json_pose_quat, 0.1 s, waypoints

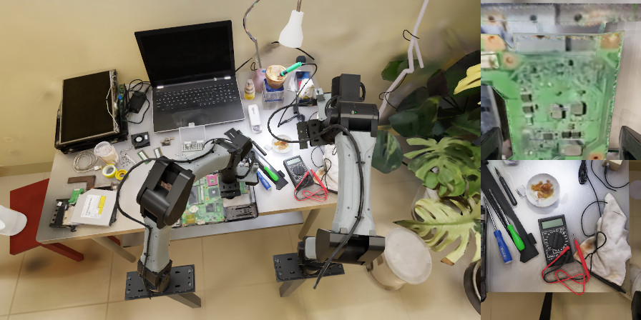R 273 -269 318, 46 0 -89, 3 -100 1, 98. L 290 -8 28, 4 2 -100, -100 -3 -4, 77. Camera -165 -22 972, 51 -3 -86, -11 -99 -2
{"right": {"position": [0.273, -0.269, 0.318], "rotation": [0.001, 0.972, 0.013, 0.236], "gripper": 0.098}, "left": {"position": [0.290, -0.008, 0.028], "rotation": [0.023, -0.717, 0.696, -0.006], "gripper": 0.077}}

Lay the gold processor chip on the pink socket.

{"left": {"position": [0.290, -0.008, 0.059], "rotation": [0.020, -0.718, 0.696, -0.005], "gripper": 0.078}}
